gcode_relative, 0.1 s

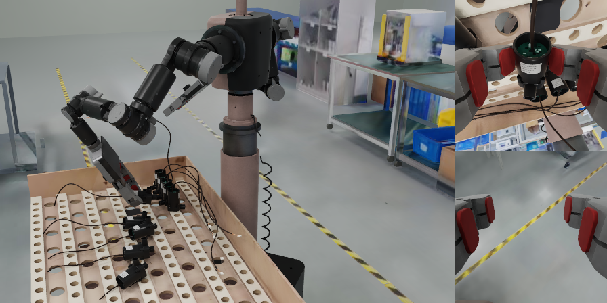R 536 -405 193, 76 1 -65, 2 -100 1, 106. L 258 362 83, -27 -44 -85, 55 -80 24, 40. Base. Camera -726 1818 896, 37 -86 -34, -92 -39 0

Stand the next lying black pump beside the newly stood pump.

T2 G91 G1 X-3.9 Y-1.3 Z1.4 A-1.9 B-2.0 C-3.1 S39.4
